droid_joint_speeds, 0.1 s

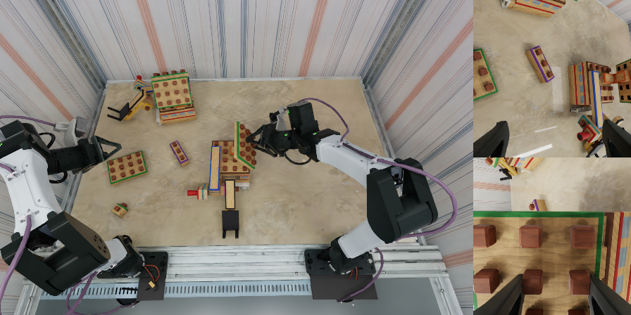R joints 22 91 55 -9 -40 47, 337 -59 145, 27 80 -53, 0 -55 -83, 45. L joints 37 74 68 -74 51 21, 262 339 230, 56 -54 -63, -3 -77 64, 69. Camera -113 -6 845, 49 0 -87, -2 -100 -1

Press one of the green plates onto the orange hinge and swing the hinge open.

[-0.21, 0.10, -0.46, 1.12, -0.50, 0.45, 1.00, 0.00, 0.00, 0.00, 0.00, 0.00, 0.00, 0.24]
